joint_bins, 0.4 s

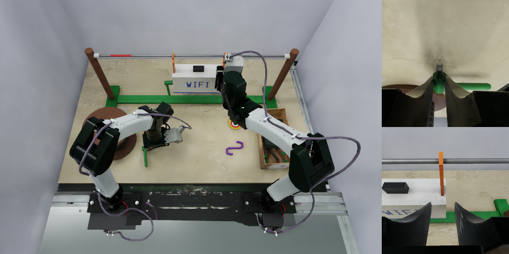R joints 34 88 63 15 33 5, 442 -126 261, 99 0 -15, 0 -100 0, 36. L joints -33 99 59 -51 -1 46, 233 187 23, -1 2 -100, -98 -19 1, 19. Camera -171 11 957, 48 -1 -88, 0 -100 1

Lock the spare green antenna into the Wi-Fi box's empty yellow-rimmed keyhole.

128 129 128 128 129 128 104 134 134 158 103 141 87 0
